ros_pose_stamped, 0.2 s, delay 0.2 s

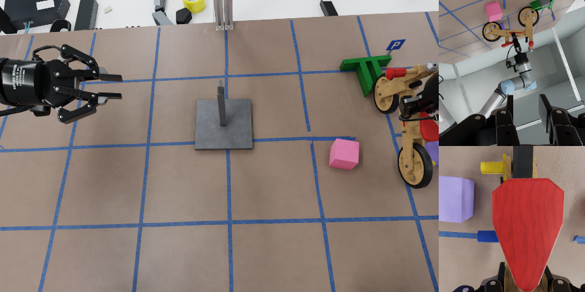R 546 -478 127, 4 0 -100, -8 100 -1, 37. L 492 188 377, 6 -97 -24, 94 -3 33, 30. Camera 179 -17 801, 41 4 -91, -2 -100 -6
right_pose: {position: {x: 0.5463, y: -0.4781, z: 0.1267}, orientation: {x: -0.040, y: 0.999, z: -0.003, w: 0.020}}
right_gripper: {position: 0.0368}
left_pose: {position: {x: 0.4919, y: 0.1882, z: 0.3770}, orientation: {x: 0.631, y: 0.471, z: -0.338, w: 0.514}}
left_gripper: {position: 0.0300}

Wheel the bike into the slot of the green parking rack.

right_pose: {position: {x: 0.5764, y: -0.4744, z: 0.1246}, orientation: {x: -0.040, y: 0.999, z: -0.001, w: 0.019}}
right_gripper: {position: 0.0000}
left_gripper: {position: 0.0299}
